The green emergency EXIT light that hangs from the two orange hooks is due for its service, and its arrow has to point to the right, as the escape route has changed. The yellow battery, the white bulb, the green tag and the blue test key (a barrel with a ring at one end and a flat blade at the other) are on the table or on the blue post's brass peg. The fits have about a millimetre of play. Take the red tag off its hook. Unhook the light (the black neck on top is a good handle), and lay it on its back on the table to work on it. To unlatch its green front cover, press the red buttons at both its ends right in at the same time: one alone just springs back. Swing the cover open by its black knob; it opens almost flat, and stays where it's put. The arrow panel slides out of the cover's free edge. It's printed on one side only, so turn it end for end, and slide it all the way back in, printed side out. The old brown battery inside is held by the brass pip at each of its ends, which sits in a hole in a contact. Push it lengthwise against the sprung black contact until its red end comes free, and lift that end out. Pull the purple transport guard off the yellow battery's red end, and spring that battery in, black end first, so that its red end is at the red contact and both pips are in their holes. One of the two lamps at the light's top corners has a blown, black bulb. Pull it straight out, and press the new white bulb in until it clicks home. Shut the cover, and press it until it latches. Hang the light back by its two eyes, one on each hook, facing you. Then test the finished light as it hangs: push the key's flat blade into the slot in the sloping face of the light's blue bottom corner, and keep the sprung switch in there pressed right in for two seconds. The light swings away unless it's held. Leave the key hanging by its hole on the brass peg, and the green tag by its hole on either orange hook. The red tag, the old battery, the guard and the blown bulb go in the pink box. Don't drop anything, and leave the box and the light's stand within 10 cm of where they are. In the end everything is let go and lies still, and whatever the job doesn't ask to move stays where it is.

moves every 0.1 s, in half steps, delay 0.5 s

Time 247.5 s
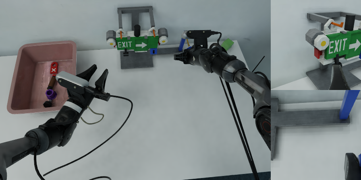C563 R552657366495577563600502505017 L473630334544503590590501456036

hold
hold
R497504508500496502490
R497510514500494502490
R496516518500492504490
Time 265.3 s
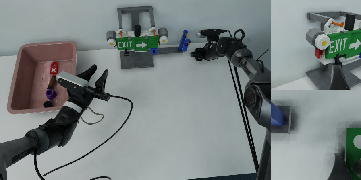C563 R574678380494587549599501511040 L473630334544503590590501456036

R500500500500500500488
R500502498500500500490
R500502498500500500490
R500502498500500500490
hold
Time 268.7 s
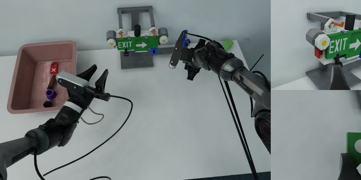C563 R554656359507585553525447581027 L473630334544503590590501456036

R479474490505460466490
R477472492507460467490
R477472494507462467490
R476470496508462465490
R474470495510462465490
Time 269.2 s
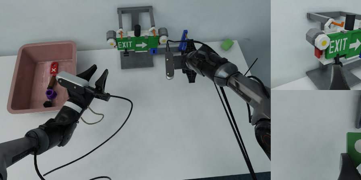C563 R548653357508581558489443582027 L473630334544503590590501456036

R474470495510462465490
R476468496510462465490
R474468497510462465490
R472466497510462465490
R472466497512464465490
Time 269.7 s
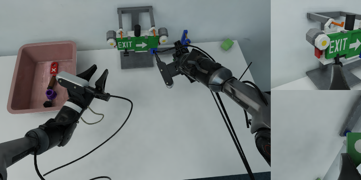C563 R542648356508577564454446571027 L473630334544503590590501456036

R470464497512464463490
R470464499514464463490
R470462497514464463490
R472460497514466463490
R470460497516466463490
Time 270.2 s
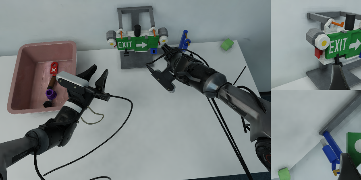C563 R535643355506571570426456551027 L473630334544503590590501456036

R468460495516466463490
R466460495516466463490
R466460495516466461490
R466460501518468464490
R465460509518470464490
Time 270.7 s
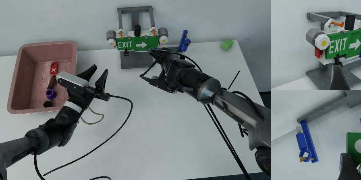C563 R527637354502564577407473525027 L473630334544503590590501456036

R478466518512480477490
R488474523509490487490
R495486526505498494490
R501496526
R503496526
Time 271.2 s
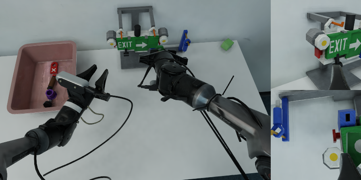C563 R518632353497556583400495499027 L473630334544503590590501456036

R505496527
R506496523
R506496517
R505498511
R505498509
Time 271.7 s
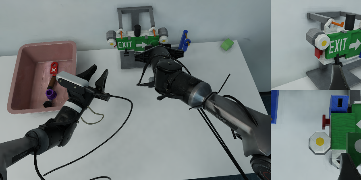C563 R515628356494553585400503491027 L473630334544503590590501456036

R505496509
R505496509
R503498506
R504498504
hold
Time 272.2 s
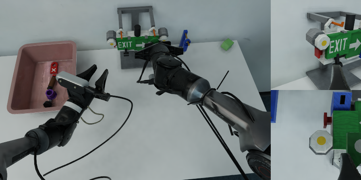C563 R515628358494553585400503491027 L473630334544503590590501456036

hold
hold
hold
R503502510
R504502520
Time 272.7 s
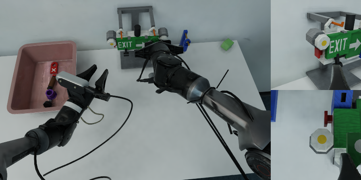C563 R515628359495553585400503492027 L473630334544503590590501456036

R504502519
R501500508
R498500502
hold
R496500502
R496500504
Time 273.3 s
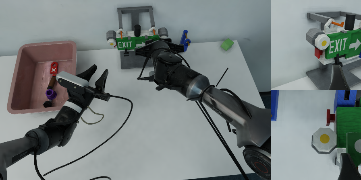C563 R516628361496553585400503493027 L473630334544503590590501456036

R497500506
R497500508
R497500508
R497500508
R497500508
R497500508
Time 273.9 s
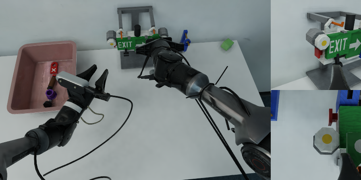C563 R516628362496553585400503493027 L473630334544503590590501456036

R497500508
R497500508
R497500508
R497500510
R497500510
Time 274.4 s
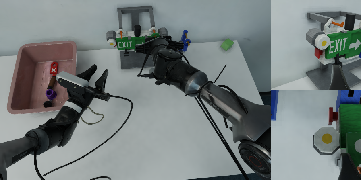C563 R516628363496553585400503493027 L473630334544503590590501456036

R497500510
R499500508
R498500504
R498506502
R496510500
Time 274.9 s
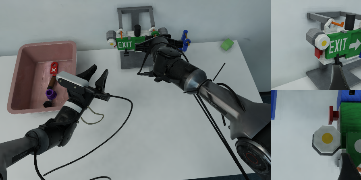C563 R516628365496553585400503493027 L473630334544503590590501456036

R496510500
R498508498
R500506498
R500506498
R500506498
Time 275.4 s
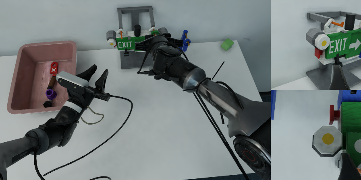C563 R516629366496553585400503493027 L473630334544503590590501456036

R500506498
R500504498
hold
hold
hold
hold
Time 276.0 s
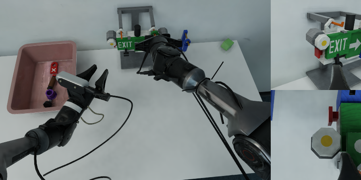C563 R516629366495553585400503493027 L473630334544503590590501456036

R500500500498500500514
R500500500500500500512
R500498500500500500508
hold
hold
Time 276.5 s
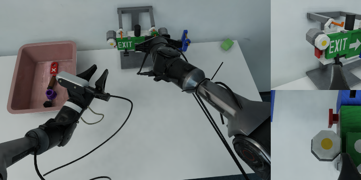C563 R516630366495553585400503492027 L473630334544503590590501456036

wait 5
R500488484
R499478468
R506472442
R513472429
R514482443
R515484451
R515486455
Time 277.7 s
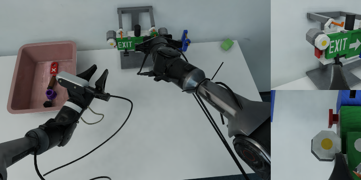C563 R516629366495553585400503492038 L473630334544503590590501456036

R516486457
R516486463
R511488471
R511492475
R510492477
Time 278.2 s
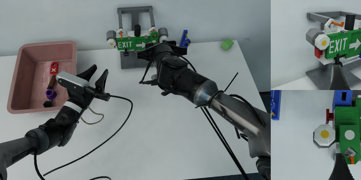C563 R517625355494553584400502491038 L473630334544503590590501456036

R510494479
R510492479
R510492479
R508494485
R507496491
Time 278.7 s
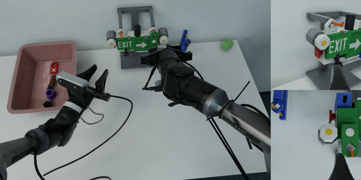C563 R519623349494553584400502491038 L473630334544503590590501456036

R505498494
R505498494
R507498495
R505498494
R504498496
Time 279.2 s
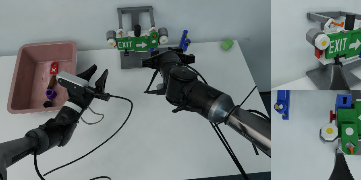C563 R520622346494553584400502492038 L473630334544503590590501456036

hold
hold
hold
hold
hold
hold
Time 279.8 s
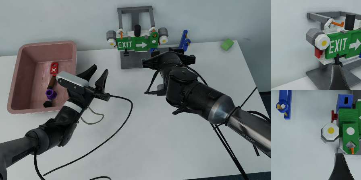C563 R520622345495553585400503492038 L473630334544503590590501456036

hold
hold
hold
hold
hold
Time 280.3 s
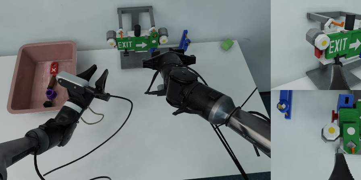C563 R521621345495553585400503492038 L473630334544503590590501456036

hold
hold
hold
hold
hold
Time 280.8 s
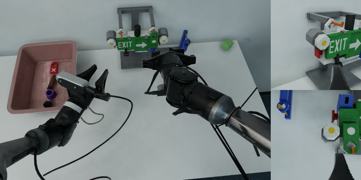C563 R521621345495553585400503492038 L473630334544503590590501456036

done
